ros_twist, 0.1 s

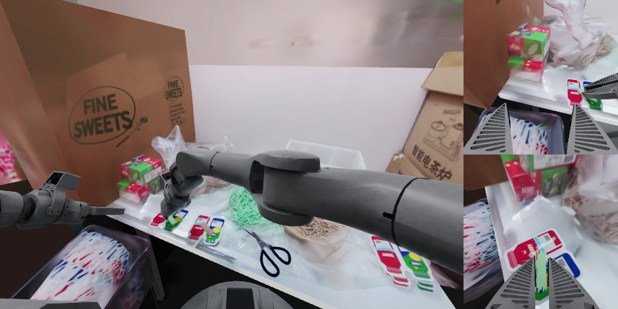R 337 288 24, 39 38 -84, 70 -72 0, 23. L 251 471 129, 73 -11 -67, -15 -99 0, 118. Base. Camera -241 24 587, 90 2 -44, 2 -100 0

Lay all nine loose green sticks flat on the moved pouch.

right_twist: {linear: {x: -0.009, y: 0.005, z: 0.046}, angular: {x: 0.00, y: 0.03, z: -0.01}}
right_gripper: {position: 0.025}
left_twist: {linear: {x: 0.000, y: 0.000, z: 0.000}, angular: {x: 0.00, y: 0.00, z: 0.00}}
left_gripper: {position: 0.120}
cmd_vel: {linear: {x: 0.000, y: 0.000}, angular: {z: 0.00}}
